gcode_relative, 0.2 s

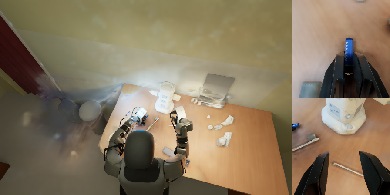R 348 -191 152, 68 28 -68, 37 -93 -1, 38. L 406 7 10, 56 -52 -65, -68 -74 1, 10. Camera -128 -25 1074, 56 3 -83, 5 -100 0

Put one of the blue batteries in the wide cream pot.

T1 G91 G1 X0.0 Y0.0 Z0.0 A0.0 B0.0 C0.0 S38.7
T2 G91 G1 X0.6 Y-0.7 Z9.1 A-0.1 B-0.1 C0.3 S0.0
